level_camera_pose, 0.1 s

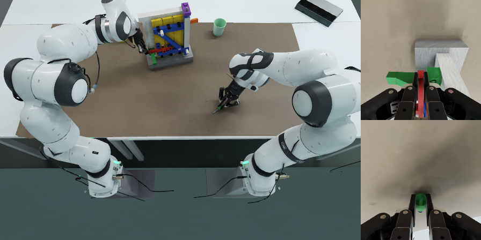R 222 1017 525, -44 82 -36, 63 0 -78, 16. L -186 890 790, 27 96 7, -23 0 97, 10. Camera 1034, 0 92 40, 100 0 0
R556754381456582464563500422016 L454722448527596507477500597010

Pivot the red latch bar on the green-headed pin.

R556751381456582464563500422000 L454722448527596507477500597000
